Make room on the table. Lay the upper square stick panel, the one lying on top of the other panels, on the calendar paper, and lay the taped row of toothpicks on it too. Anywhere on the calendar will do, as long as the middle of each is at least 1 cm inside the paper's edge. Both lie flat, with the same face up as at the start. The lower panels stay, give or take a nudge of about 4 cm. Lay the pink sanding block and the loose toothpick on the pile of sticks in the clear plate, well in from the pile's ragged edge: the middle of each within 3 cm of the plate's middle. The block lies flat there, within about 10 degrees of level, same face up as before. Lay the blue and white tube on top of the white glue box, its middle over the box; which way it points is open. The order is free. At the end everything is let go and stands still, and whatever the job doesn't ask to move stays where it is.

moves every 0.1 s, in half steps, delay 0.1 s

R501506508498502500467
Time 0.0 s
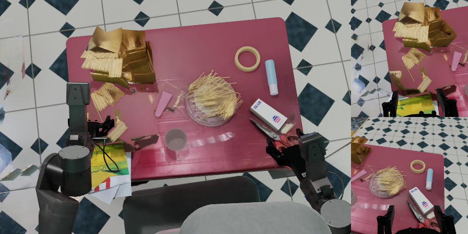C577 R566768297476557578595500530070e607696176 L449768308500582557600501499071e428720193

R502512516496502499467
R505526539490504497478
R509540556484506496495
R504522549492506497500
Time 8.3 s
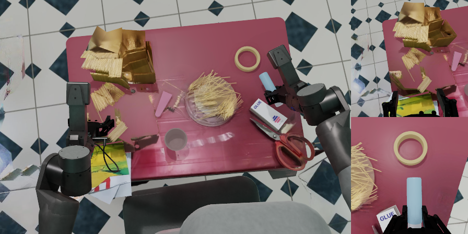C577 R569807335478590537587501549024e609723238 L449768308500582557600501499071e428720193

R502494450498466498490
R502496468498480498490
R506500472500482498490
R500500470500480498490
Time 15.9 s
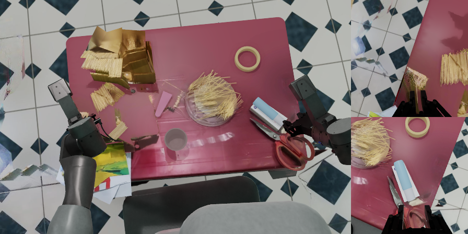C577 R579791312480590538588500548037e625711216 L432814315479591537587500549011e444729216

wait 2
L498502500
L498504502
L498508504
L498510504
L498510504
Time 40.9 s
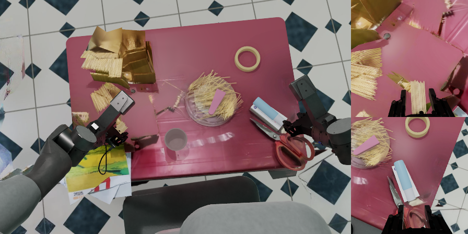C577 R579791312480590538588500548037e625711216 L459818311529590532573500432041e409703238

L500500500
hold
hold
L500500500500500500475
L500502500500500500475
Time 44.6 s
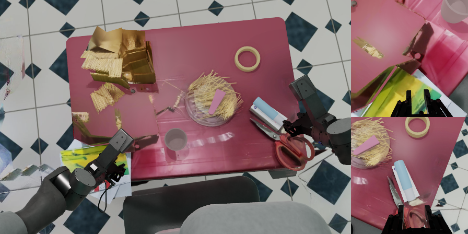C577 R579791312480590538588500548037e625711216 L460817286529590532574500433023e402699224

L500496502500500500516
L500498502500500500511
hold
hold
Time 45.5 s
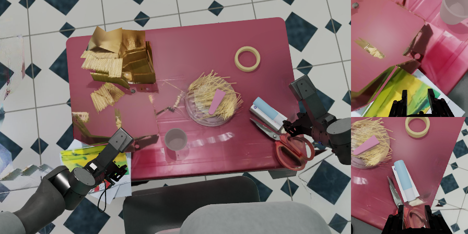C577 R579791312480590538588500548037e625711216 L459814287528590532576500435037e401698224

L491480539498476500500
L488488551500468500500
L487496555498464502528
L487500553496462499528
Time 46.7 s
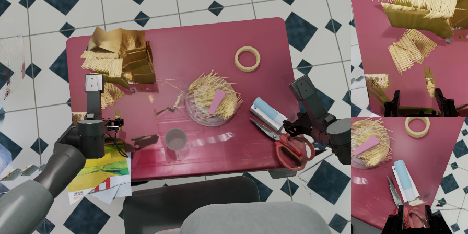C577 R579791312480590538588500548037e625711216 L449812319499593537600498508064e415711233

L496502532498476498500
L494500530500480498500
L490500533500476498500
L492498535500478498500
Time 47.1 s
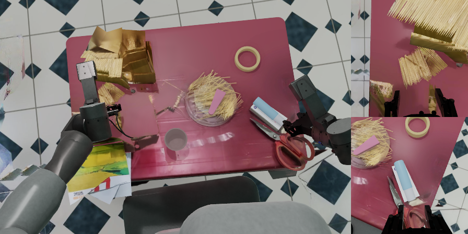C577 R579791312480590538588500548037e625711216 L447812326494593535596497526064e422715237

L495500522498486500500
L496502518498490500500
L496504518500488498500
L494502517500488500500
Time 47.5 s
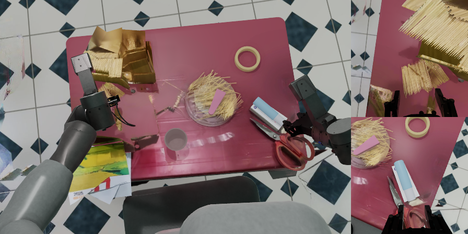C577 R579791312480590538588500548037e625711216 L447813329491594533594496534064e426716241

L496502514500492500500
L498502514500494500500
L497502510500494500500
L499504508500494500500
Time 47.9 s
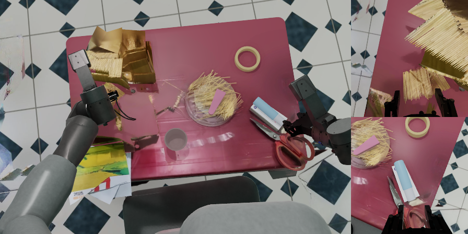C577 R579791312480590538588500548037e625711216 L446813332489594533592496540064e429717243

L497506508500494500500
L499506506
L499502504
hold
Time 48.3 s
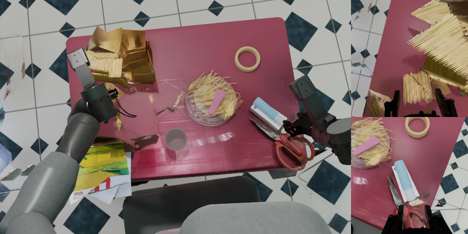C577 R579791312480590538588500548037e625711216 L445814333489594532590496543064e430717244

hold
hold
L500504502
L499508504
L500508502
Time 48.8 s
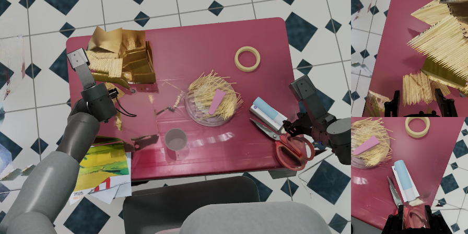C577 R579791312480590538588500548037e625711216 L445815333489594532590496543064e430717245

L500508502
L498508502500498498500
L498510502
L498508502
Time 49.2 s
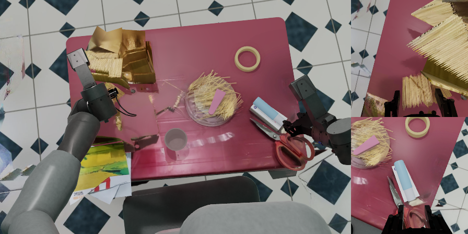C577 R579791312480590538588500548037e625711216 L445816334489594532590495543064e431717245

L500506502
L500508502
L500508500
L500506498
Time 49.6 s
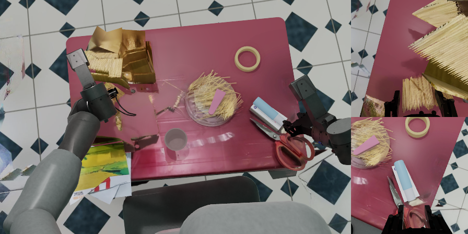C577 R579791312480590538588500548037e625711216 L445818334489594533590495544064e432717246

hold
L500504500
L500506500
L500506498
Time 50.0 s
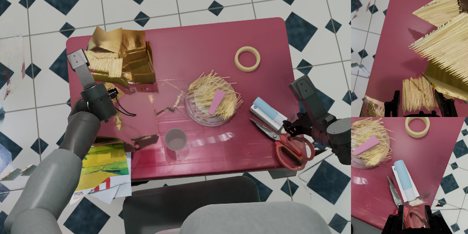C577 R579791312480590538588500548037e625711216 L445818335489594533590495544064e432717246

L500500500
hold
hold
hold
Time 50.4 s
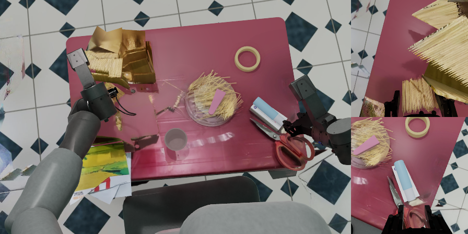C577 R579791312480590538588500548037e625711216 L445818335489594533590495544064e433717247

hold
L500500500500500500482
L500500500500500500482
L502500500500500500488
L502500500500500500492
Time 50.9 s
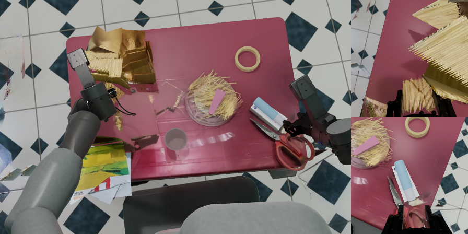C577 R579791312480590538588500548037e625711216 L445818335489594533590495544055e433717247

L500500500500500500492
L500500500500500500492
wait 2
L498492498
L499484496
L497476477
L495474459
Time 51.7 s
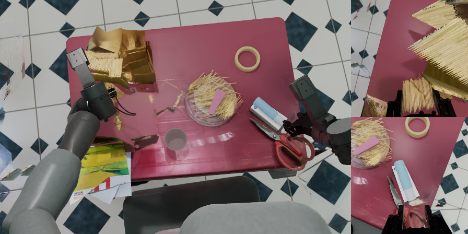C577 R579791312480590538588500548037e625711216 L445816334489594533590496544055e431717245

L491484440
L490492432500500502490
L490496432
L492498433
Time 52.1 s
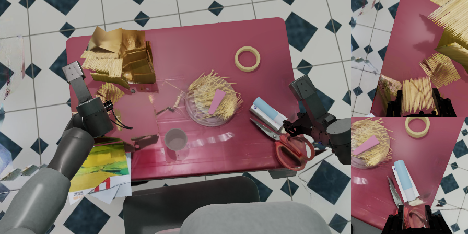C577 R579791312480590538588500548037e625711216 L443813323488594532590497544055e423717235

L489500428
L489502424498500502490
L494500453
L496500455e489496460
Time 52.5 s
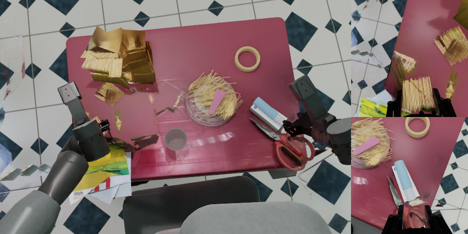C577 R579791312480590538588500548037e625711216 L441813309487594532590498544055e417715224

L491498440502500502490e482492447
L488502422
L494502451
L494502455
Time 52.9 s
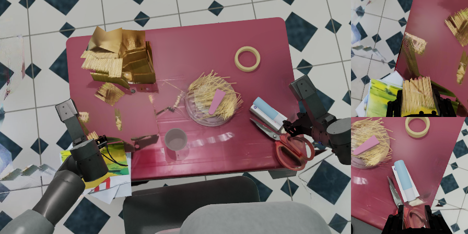C577 R579791312480590538588500548037e625711216 L439813298486594532590498544055e414714216

L494500451500502502490
L491504442
L494502455
L495506463
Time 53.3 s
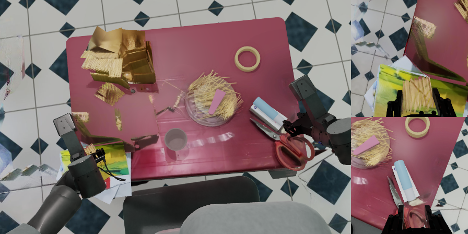C577 R579791312480590538588500548037e625711216 L438813289486594532590499543055e411711211

L496508471
L499508476
L498506482
L498506486
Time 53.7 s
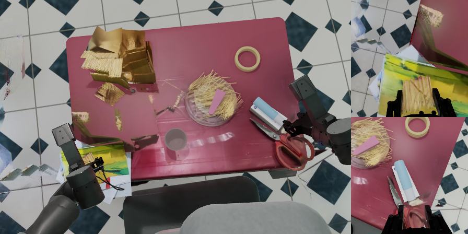C577 R579791312480590538588500548037e625711216 L437815283486594532590499543055e410709208

L498504488
L499502492
L501506496
L500508498
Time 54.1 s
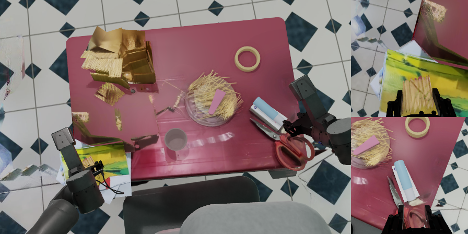C577 R579791312480590538588500548037e625711216 L437816281486594531590499543055e409709207

L499510496
L498508498
L500504498
hold
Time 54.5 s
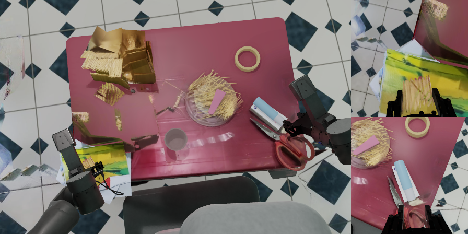C577 R579791312480590538588500548037e625711216 L437817281486594531590499543055e410709207

hold
hold
L500500500500500502514
L500500500500500500511
L502498500500500500508
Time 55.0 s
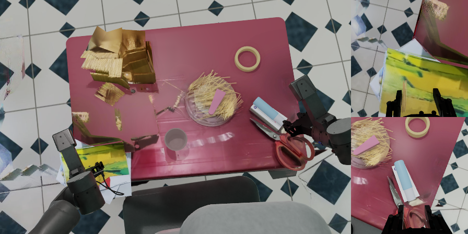C577 R579791312480590538588500548037e625711216 L437817281485594531590500543060e410709207

hold
hold
hold
hold
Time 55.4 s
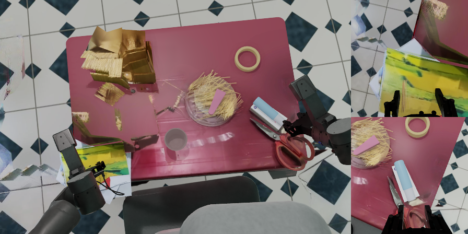C577 R579791312480590538588500548037e625711216 L437817281485594531590500543065e410709207

L498490500
L496480499
L484458496
L473440491
L457430487
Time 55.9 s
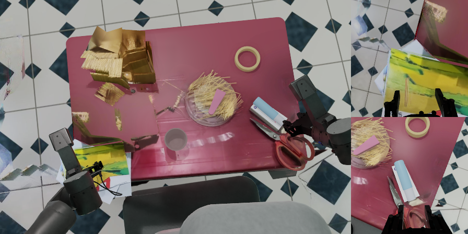C577 R579791312480590538588500548037e625711216 L434810280485594531590500543065e406704205

L450430482
L459450487
L473468493
L491486495
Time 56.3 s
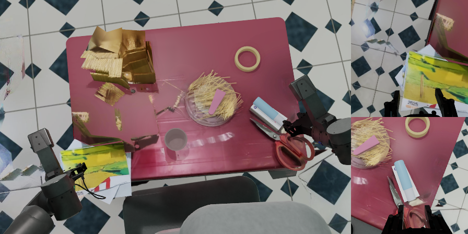C577 R579791312480590538588500548037e625711216 L427799277485594531590500543065e399693203

L496496498
hold
hold
hold
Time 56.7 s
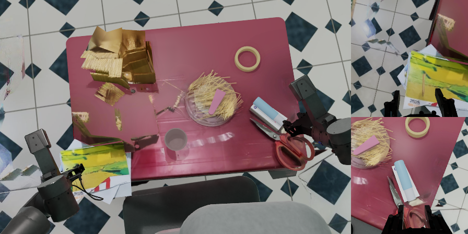C577 R579791312480590538588500548037e625711216 L426799277485594531590500543065e398692203

hold
hold
hold
hold
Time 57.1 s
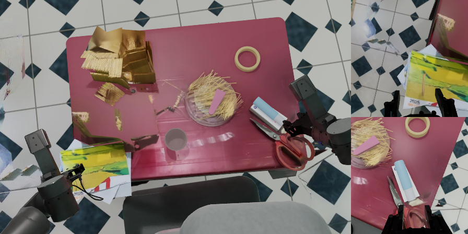C577 R579791312480590538588500548037e625711216 L426799277485594531590500543065e398692203

hold
hold
hold
hold
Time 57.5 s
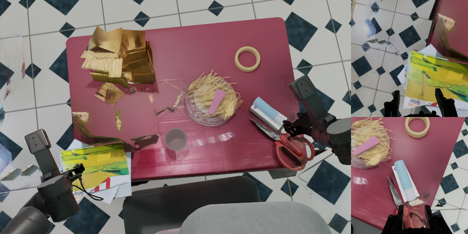C577 R579791312480590538588500548037e625711216 L426799277485594531590500543065e398692203

hold
hold
hold
hold
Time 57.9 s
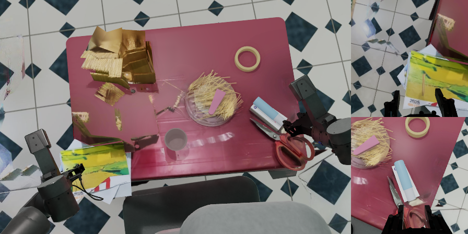C577 R579791312480590538588500548037e625711216 L426799277485594531590500543065e398692203

done
